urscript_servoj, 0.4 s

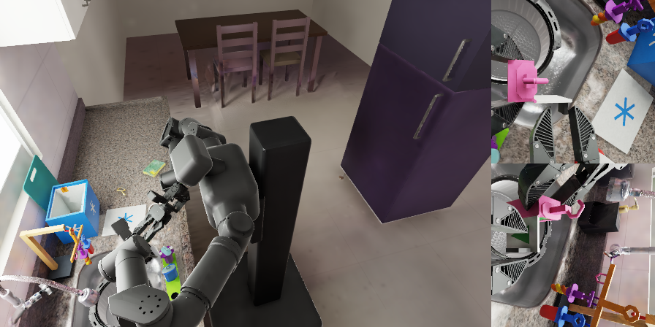R joints -39 -68 85 -150 -61 8 -56, 347 -52 132, 79 43 -43, 48 -88 -1, 34. L joints 69 132 67 -132 114 41 27, 354 31 130, 26 -44 -86, -86 -50 0, 47. Camera 96 690 1164, -19 -70 -69, -96 26 0
servoj([-0.6754, -1.1798, 1.4806, -2.6206, -1.0574, 0.1460, -0.9843]) # right
rq_move(174) # right
servoj([1.2085, 2.2965, 1.1653, -2.3001, 1.9909, 0.7194, 0.4666]) # left
rq_move(144) # left

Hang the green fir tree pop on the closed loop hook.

servoj([-0.7262, -1.1987, 1.4398, -2.6892, -1.1448, 0.1882, -1.0222]) # right
rq_move(173) # right
rq_move(252) # left
